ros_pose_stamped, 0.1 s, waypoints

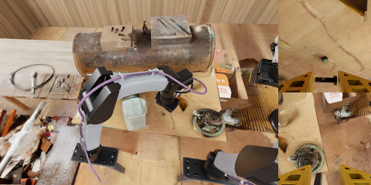R 254 -350 297, 43 -10 -90, -20 -98 1, 29. L 243 -60 71, 7 -6 -100, -54 -84 1, 25. Camera -90 -20 694, 54 14 -83, 14 -99 -7
right_pose: {position: {x: 0.2543, y: -0.3502, z: 0.2969}, orientation: {x: 0.969, y: -0.097, z: 0.224, w: 0.028}}
right_gripper: {position: 0.0294}
left_pose: {position: {x: 0.2429, y: -0.0601, z: 0.0706}, orientation: {x: 0.958, y: -0.283, z: 0.040, w: 0.018}}
left_gripper: {position: 0.0251}

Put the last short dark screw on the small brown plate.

right_pose: {position: {x: 0.2542, y: -0.3498, z: 0.2972}, orientation: {x: 0.969, y: -0.093, z: 0.226, w: 0.025}}
right_gripper: {position: 0.0290}
left_pose: {position: {x: 0.2454, y: -0.0637, z: 0.0906}, orientation: {x: 0.957, y: -0.283, z: 0.062, w: 0.035}}
left_gripper: {position: 0.0213}
